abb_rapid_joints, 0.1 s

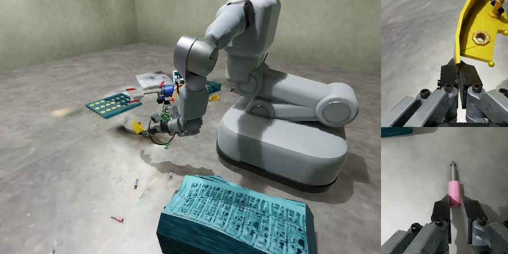R joints -50 31 -54 27 113 12 -25, 277 -761 12, 57 -22 -79, -36 -93 1, 12. L joints 74 -14 33 -99 -48 -33 -52, 349 478 199, 89 22 -40, 8 -94 -32, 3. Camera -277 1069 770, 41 -73 -54, -87 -49 1
T_ROB_R: MoveAbsJ [-49.9,31.4,-54.0,26.7,113.3,11.9,-25.2], vmax, fine, tool0;
T_ROB_R: g_MoveTo 12.3;
T_ROB_L: MoveAbsJ [73.7,-14.1,32.5,-98.9,-47.9,-32.6,-51.7], vmax, fine, tool0;
T_ROB_L: g_MoveTo 2.9;

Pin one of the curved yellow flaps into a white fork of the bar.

T_ROB_R: g_MoveTo 0.0;
T_ROB_L: MoveAbsJ [75.5,-15.8,30.2,-101.6,-41.8,-28.3,-56.4], vmax, fine, tool0;
T_ROB_L: g_MoveTo 0.0;
